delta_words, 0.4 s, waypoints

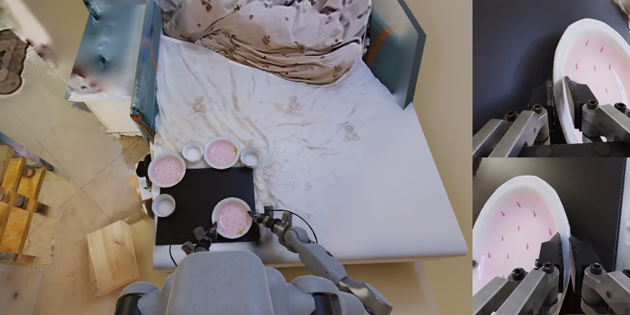R 85 1331 321, -62 61 49, 76 62 19, 10. L -90 1333 263, 24 62 75, 74 -62 27, 12. Camera 1367, 1 90 43, 100 -1 0

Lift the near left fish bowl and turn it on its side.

R right 4 up 5 near 7 tipaway 0 open 26 L up 5 near 6 tipaway 0 open 24
